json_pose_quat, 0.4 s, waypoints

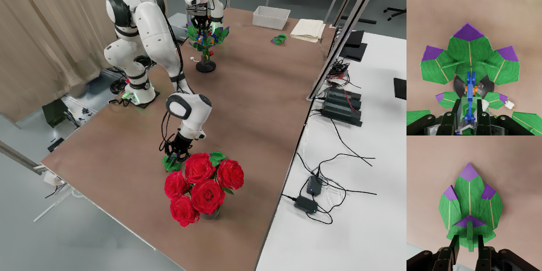R 484 -870 74, -24 -56 -79, 94 8 -34, 31. L 197 -73 288, 0 0 -100, -98 -22 0, 24. Camera 859 -1159 866, -32 51 -80, 86 50 -3
{"right": {"position": [0.484, -0.870, 0.074], "rotation": [0.090, 0.605, 0.729, -0.308], "gripper": 0.031}, "left": {"position": [0.197, -0.073, 0.288], "rotation": [0.003, -0.782, 0.624, -0.001], "gripper": 0.024}}

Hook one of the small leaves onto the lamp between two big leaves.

{"right": {"position": [0.488, -0.872, 0.075], "rotation": [0.089, 0.608, 0.726, -0.310]}, "left": {"position": [0.198, -0.073, 0.288], "rotation": [0.002, -0.783, 0.622, -0.002]}}
